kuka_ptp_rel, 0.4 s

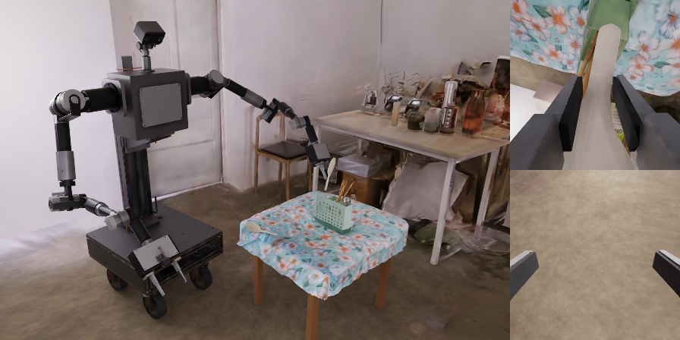R joints 109 -77 -87 -78 17 50 -7, 709 -421 123, 74 0 -67, 0 -100 0, 82. L joints -127 -39 144 -93 -46 52 134, 741 505 254, 53 -13 -84, -7 98 -20, 20. Torso joints 416. Base. Camera 1643 -1095 945, -61 72 -34, 76 65 0

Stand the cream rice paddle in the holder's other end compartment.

L: PTP_REL {A1 0.73, A2 -0.44, A3 0.17, A4 1.18, A5 0.64, A6 -1.32, A7 0.09}
L: GRIP(14.5)
